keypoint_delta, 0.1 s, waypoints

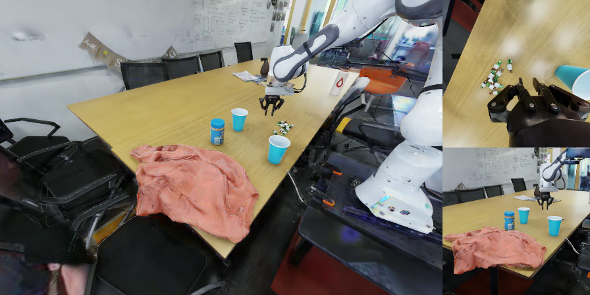R 296 444 903, 3 100 -1, -100 3 5, 34. Camera 565, 2 61 79, 100 -4 0

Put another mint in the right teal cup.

R545509486499501504490498499
